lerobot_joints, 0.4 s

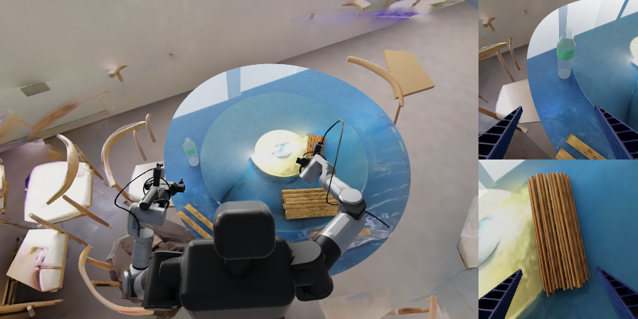R joints -65 -62 74 -70 -48 44 -18, 569 -421 68, 59 -27 -76, -42 -91 -1, 103. L joints -8 29 16 -138 33 83 81, 440 285 230, 82 -11 -56, -14 -99 0, 103. Camera -129 -11 1348, 50 -2 -86, -5 -100 -1
{"right_j1.pos": -65.1, "right_j2.pos": -62.1, "right_j3.pos": 74.2, "right_j4.pos": -69.8, "right_j5.pos": -48.5, "right_j6.pos": 44.4, "right_j7.pos": -18.0, "right_grip.pos": 99, "left_j1.pos": -7.7, "left_j2.pos": 29.5, "left_j3.pos": 16.2, "left_j4.pos": -138.2, "left_j5.pos": 32.9, "left_j6.pos": 82.6, "left_j7.pos": 81.4, "left_grip.pos": 100}

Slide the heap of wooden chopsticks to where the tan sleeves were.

{"right_j1.pos": -64.1, "right_j2.pos": -61.8, "right_j3.pos": 74.6, "right_j4.pos": -67.8, "right_j5.pos": -47.2, "right_j6.pos": 40.9, "right_j7.pos": -19.3, "right_grip.pos": 100, "left_j1.pos": -7.7, "left_j2.pos": 29.5, "left_j3.pos": 16.2, "left_j4.pos": -138.2, "left_j5.pos": 32.9, "left_j6.pos": 82.6, "left_j7.pos": 81.4, "left_grip.pos": 100}
